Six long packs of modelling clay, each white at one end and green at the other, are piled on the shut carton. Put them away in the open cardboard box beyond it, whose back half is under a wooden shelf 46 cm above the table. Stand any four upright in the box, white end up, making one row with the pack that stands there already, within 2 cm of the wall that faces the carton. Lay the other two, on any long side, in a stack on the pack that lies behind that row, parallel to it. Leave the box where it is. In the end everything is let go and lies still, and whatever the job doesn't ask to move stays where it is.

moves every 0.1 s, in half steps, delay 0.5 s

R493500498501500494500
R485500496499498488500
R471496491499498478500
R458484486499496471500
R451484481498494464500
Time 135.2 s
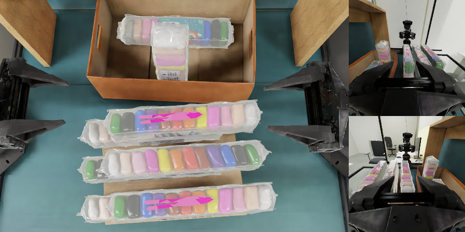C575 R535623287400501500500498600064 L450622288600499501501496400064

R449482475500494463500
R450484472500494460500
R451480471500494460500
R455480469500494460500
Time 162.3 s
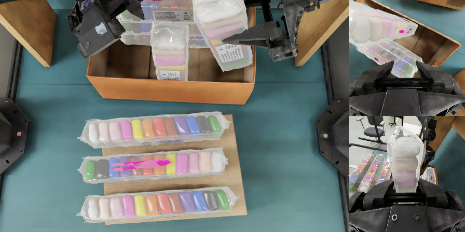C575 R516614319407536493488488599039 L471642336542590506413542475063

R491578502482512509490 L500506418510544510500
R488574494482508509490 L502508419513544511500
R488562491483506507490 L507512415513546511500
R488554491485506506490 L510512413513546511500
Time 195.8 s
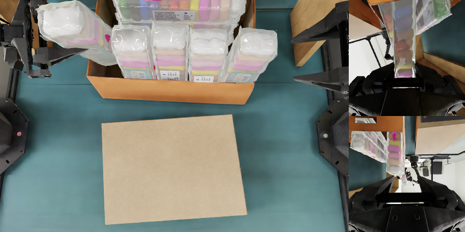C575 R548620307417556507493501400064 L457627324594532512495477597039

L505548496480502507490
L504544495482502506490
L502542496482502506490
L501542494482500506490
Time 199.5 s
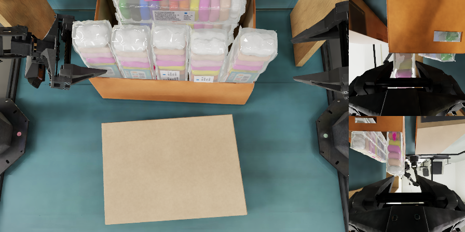C575 R548620307417556507493501400064 L459649324591542503496500600063

L474482499
L472484499
L466478495
L461472494
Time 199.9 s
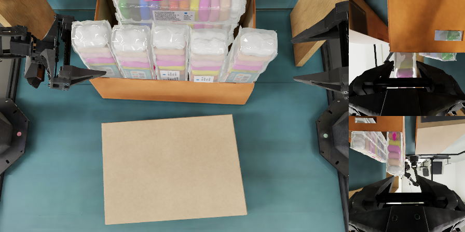C575 R548620307417556507493501400064 L458648323591542502498500600063

L454458492
L450446490
L457428479
L466414470
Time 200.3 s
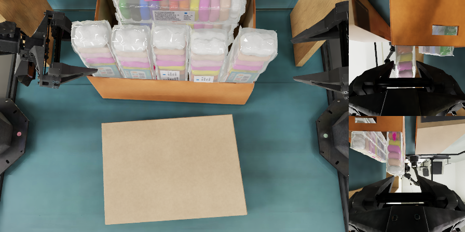C575 R548620307417556507493501400064 L454644323591541502498500600063

L481408454506502501500
L491408444507502502500
L500440460507504502500
L501470482507504500500
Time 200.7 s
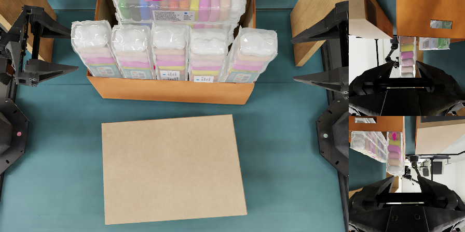C575 R548620307417556507493501400064 L445635321591541502497501600063

L501488502
L502492506
L502492506
L502492506
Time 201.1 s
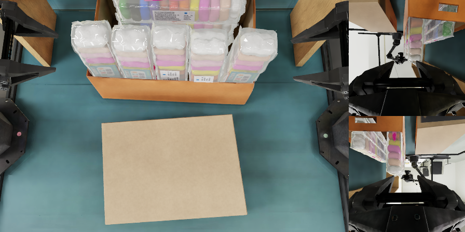C575 R548620307417556507493501400064 L443621311591542500499502600063

L502494506
L502498503
hold
hold
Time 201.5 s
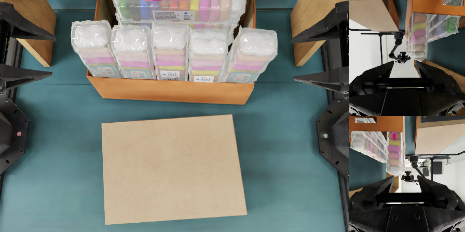C575 R548620307417556507493501400064 L442620311591542501499500600063

hold
hold
hold
hold
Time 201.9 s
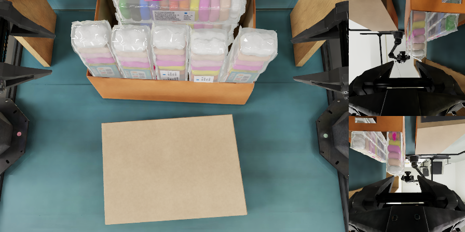C575 R548620307417556507493501400064 L443619312591541502498499600063

hold
hold
hold
hold
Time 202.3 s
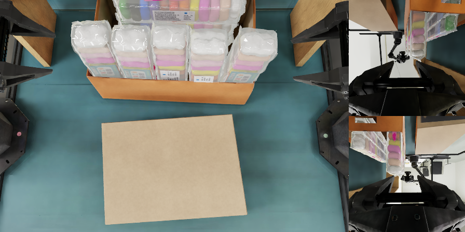C575 R548620307417556507493501400064 L443620312591542502498499600063

hold
hold
hold
hold
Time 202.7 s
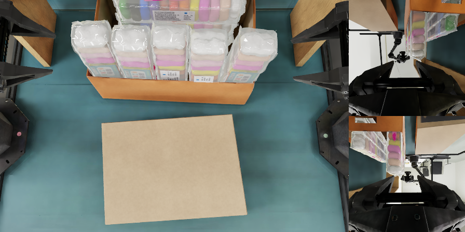C575 R548620307417556507493501400064 L443620312591542502499499600063

hold
hold
hold
hold
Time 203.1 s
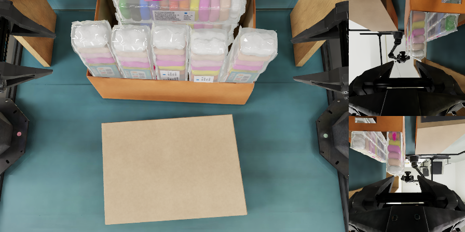C575 R548620307417556507493501400064 L443620312591542502499499600063

done
